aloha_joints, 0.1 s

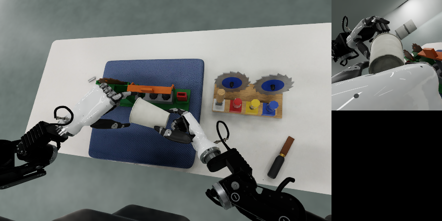R joints 29 -31 22 119 -28 -37 -11, 322 3 221, 24 96 17, 82 -11 -57, 57, tips -36 105 225, -28 177 203, -40 120 159, -60 125 150, -80 130 142. L joints -43 61 -14 -124 105 23 15, 339 84 251, 10 -80 -59, 76 -32 56, 89, tips 34 87 227, 23 195 200, 41 123 159, 61 128 151, 82 135 145. Camera 228 -136 745, 22 23 -95, 14 -97 -20
[-0.751, 1.065, -0.239, -2.165, 1.838, 0.397, 0.262, 0.96, 0.034, 0.087, 0.227, 0.023, 0.195, 0.200, 0.041, 0.123, 0.159, 0.061, 0.128, 0.151, 0.082, 0.135, 0.145, 0.510, -0.544, 0.383, 2.080, -0.491, -0.641, -0.187, 0.59, -0.036, 0.105, 0.225, -0.028, 0.177, 0.203, -0.040, 0.120, 0.159, -0.060, 0.125, 0.150, -0.080, 0.130, 0.142]

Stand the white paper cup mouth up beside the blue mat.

[-0.738, 1.032, -0.228, -2.177, 1.884, 0.404, 0.315, 1.00, 0.034, 0.088, 0.227, 0.023, 0.195, 0.200, 0.041, 0.123, 0.159, 0.061, 0.128, 0.151, 0.082, 0.135, 0.145, 0.510, -0.544, 0.383, 2.080, -0.492, -0.641, -0.187, 0.57, -0.036, 0.105, 0.225, -0.028, 0.178, 0.203, -0.040, 0.120, 0.159, -0.060, 0.125, 0.150, -0.080, 0.130, 0.142]
